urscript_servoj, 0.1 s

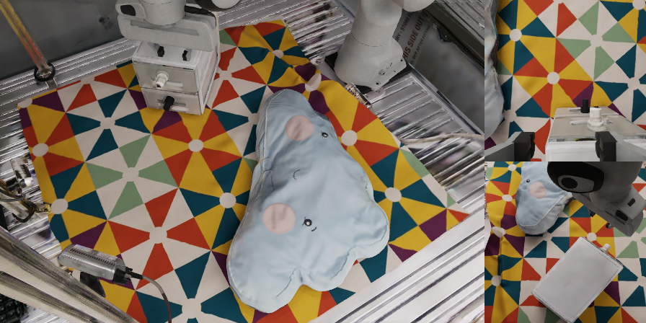R joints -9 5 2 -125 0 130 -12, 541 -70 279, 0 1 -100, 76 -65 0, 48. Camera 706 544 869, -25 -44 -87, -88 48 1
servoj([-0.1592, 0.0891, 0.0304, -2.1816, 0.0024, 2.2696, -0.2046])
rq_move(99)

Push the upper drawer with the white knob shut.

servoj([-0.1597, 0.0974, 0.0290, -2.1759, -0.0012, 2.2697, -0.1986])
rq_move(93)
